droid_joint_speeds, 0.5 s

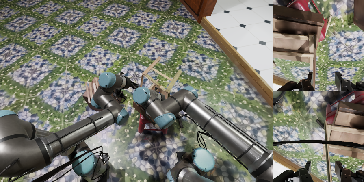R joints 123 -111 120 -100 -128 68, 304 -153 565, 35 -51 -78, 63 75 -21, 53. L joints 42 -103 127 -154 -85 -10, 460 40 545, 49 -41 -77, 60 80 -4, 48. Camera -127 20 1312, 57 0 -82, -3 -100 -2

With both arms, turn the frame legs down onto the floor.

[0.00, 0.04, 0.01, -0.03, -0.01, 0.02, 0.40, -0.02, 0.04, -0.01, -0.03, 0.01, 0.00, 0.45]
